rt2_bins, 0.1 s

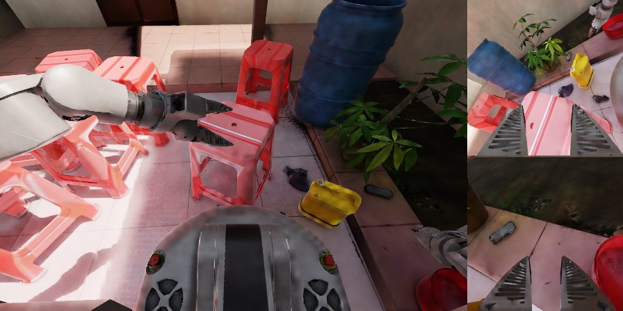R 248 -665 164, 37 -48 -80, -88 -45 -14, 58. L 442 42 522, 43 -69 -58, -82 -3 -57, 90. Base. Head 0 50. Camera 40 26 881, 64 0 -77, 0 -100 0

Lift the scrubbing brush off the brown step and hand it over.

0 128 128 128 128 128 128 128 128 128 128 128 128 128 65 128 128 129 128 128
